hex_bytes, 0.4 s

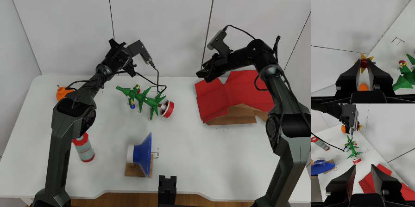R 168 691 692, -59 71 38, 55 1 83, 41. L -125 769 837, -1 68 73, 52 63 -58, 18. Camera 980, 0 79 62, 100 0 0

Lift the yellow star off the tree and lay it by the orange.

8008008008008008009A16A884180F7877BB6CEF8E
